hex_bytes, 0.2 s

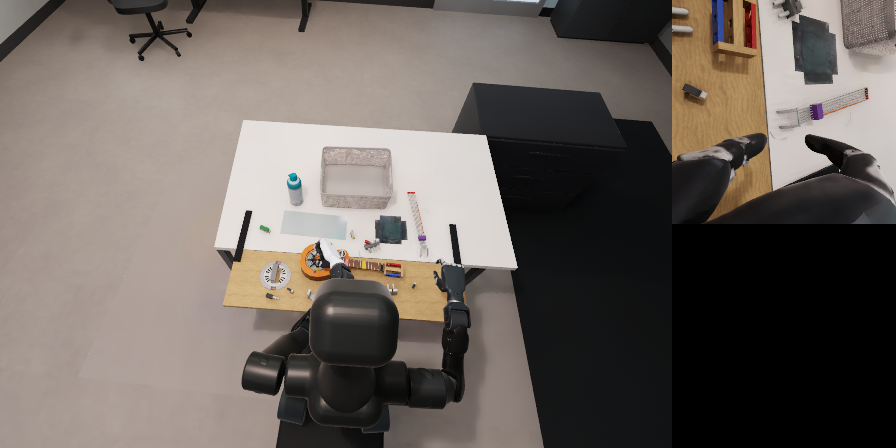R 392 1111 483, -28 72 64, 12 -63 76, 27, tips -16 94 167, -16 145 178, -33 104 137, -39 104 115, -53 104 115. L -49 1203 570, -50 87 4, 16 5 98, 35, tips 42 105 149, 42 166 146, 50 116 106, 63 116 91, 86 113 82. Camera 1286, 2 86 52, 100 -2 0

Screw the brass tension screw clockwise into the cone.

80080080080080080081D8008008008008008008008008008008008008008008007EB7EF840800800800534800800800800800800800800800800800800800800800
